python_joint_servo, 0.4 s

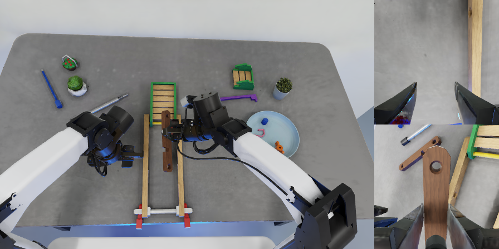R joints 33 96 74 -26 -26 28, 346 -1 160, 25 68 -69, 33 -73 -60, 24. L joints -32 92 75 -67 -2 -30, 268 143 116, 8 -3 -100, -2 -100 3, 42. Camera 3 -1 842, 48 -7 -88, -1 -100 8
right.servo_j([0.573, 1.678, 1.290, -0.446, -0.446, 0.483])
right.gripper.move(0.024)
left.servo_j([-0.552, 1.608, 1.313, -1.162, -0.027, -0.518])
left.gripper.move(0.042)

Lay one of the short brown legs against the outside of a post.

right.servo_j([0.588, 1.674, 1.283, -0.378, -0.451, 0.543])
right.gripper.move(0.000)
left.servo_j([-0.572, 1.445, 1.166, -0.941, 0.006, -0.546])
left.gripper.move(0.036)
